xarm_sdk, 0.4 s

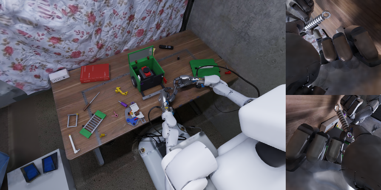R 447 -144 86, -28 93 -24, -91 -18 37, 10, tips -57 -151 228, -58 -171 227, -25 -142 141, -5 -144 132, 11 -151 128. L 431 -123 81, 16 -96 -24, 88 25 -41, 25, tips -70 146 215, -70 183 219, -35 149 126, -22 154 116, -3 163 109. Camera 30 341 963, 46 -23 -86, -45 -89 0
right.set_servo_cartesian([447.2, -144.1, 85.9, 122.4, 63.6, -133.3])
right.set_gripper_position(94)
right.move_thumb(-57.4, -151.4, 228.3)
right.move_index(-58.3, -171.1, 226.6)
right.move_middle(-25.0, -142.1, 141.5)
right.move_ring(-5.2, -143.6, 131.6)
right.move_little(11.1, -150.9, 128.0)
left.set_servo_cartesian([431.5, -123.2, 80.7, -120.1, 62.0, 162.4])
left.set_gripper_position(228)
left.move_thumb(-69.6, 146.3, 215.3)
left.move_index(-70.2, 182.9, 219.0)
left.move_middle(-34.9, 149.4, 125.5)
left.move_ring(-21.6, 153.7, 116.2)
left.move_little(-2.6, 162.6, 108.5)

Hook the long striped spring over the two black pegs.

right.set_servo_cartesian([447.3, -144.1, 86.0, 122.4, 63.6, -133.5])
right.set_gripper_position(0)
right.move_thumb(-57.6, -151.2, 228.4)
right.move_index(-58.4, -171.3, 226.7)
right.move_little(11.0, -151.0, 127.9)
left.set_servo_cartesian([430.8, -106.7, 78.9, -121.1, 61.4, 162.0])
left.set_gripper_position(256)
left.move_thumb(-69.2, 146.9, 215.1)
left.move_index(-69.8, 182.2, 218.8)
